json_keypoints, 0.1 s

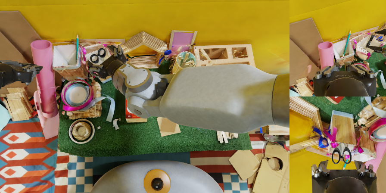R 611 179 159, 64 51 -58, -63 78 -2, 74. L 541 333 230, 48 -9 -87, -28 -96 -5, 16. Camera 308 41 776, 25 -1 -97, -3 -100 0
{"right": {"points": [534.3, 118.5, 228.7, 640.9, 142.7, 160.2, 581.5, 215.8, 158.5]}, "left": {"points": [482.8, 344.5, 334.1, 536.0, 316.1, 228.8, 545.9, 350.3, 230.6]}}

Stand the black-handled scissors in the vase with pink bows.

{"right": {"points": [525.8, 112.2, 234.2, 632.4, 135.3, 164.8, 572.5, 210.6, 164.5]}, "left": {"points": [482.8, 344.6, 334.1, 536.0, 315.9, 228.9, 546.1, 350.7, 230.7]}}
